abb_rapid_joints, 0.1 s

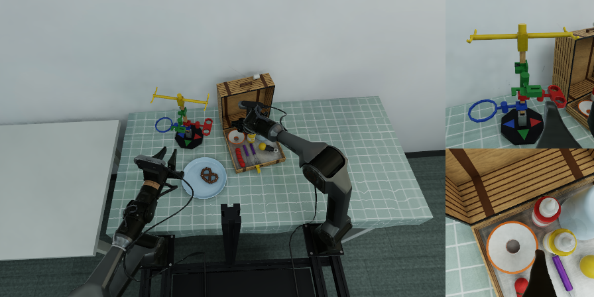R joints 38 112 -88 -27 52 58, 416 -78 137, 52 -8 -85, -22 -98 -4, 43. L joints -18 42 -18 -4 -10 4, 257 211 259, 94 -31 -14, -32 -95 -5, 29. Camera -155 49 981, 50 -1 -87, -7 -100 -2
T_ROB_R: MoveAbsJ [38.0,112.2,-87.7,-27.0,51.7,58.5], vmax, fine, tool0;
T_ROB_R: g_MoveTo 43.4;
T_ROB_L: MoveAbsJ [-17.7,42.2,-17.8,-4.1,-10.1,4.2], vmax, fine, tool0;
T_ROB_L: g_MoveTo 29.3;

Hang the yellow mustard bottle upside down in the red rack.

T_ROB_R: MoveAbsJ [38.0,113.7,-85.7,-29.0,51.3,62.5], vmax, fine, tool0;
T_ROB_R: g_MoveTo 44.5;
T_ROB_L: g_MoveTo 30.3;
